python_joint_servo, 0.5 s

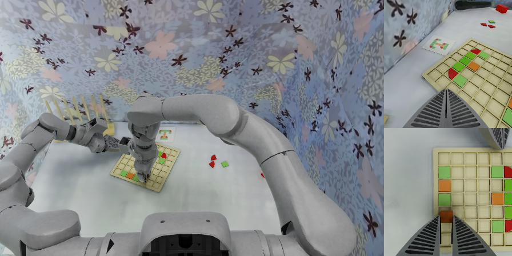R joints 30 16 -122 -59 116 -61 1, 446 155 32, 4 9 -99, 92 -38 1, 21. L joints 16 56 70 -55 -38 -2 -64, 601 259 24, 25 -67 -70, -94 -35 0, 0. Camera -136 0 998, 66 -2 -75, -2 -100 2
right.servo_j([0.519, 0.279, -2.128, -1.034, 2.027, -1.059, 0.021])
right.gripper.move(0.021)
left.servo_j([0.284, 0.984, 1.222, -0.968, -0.665, -0.043, -1.114])
left.gripper.move(0.000)

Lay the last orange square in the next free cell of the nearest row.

right.servo_j([0.500, 0.305, -2.130, -1.001, 2.020, -1.061, 0.025])
right.gripper.move(0.019)
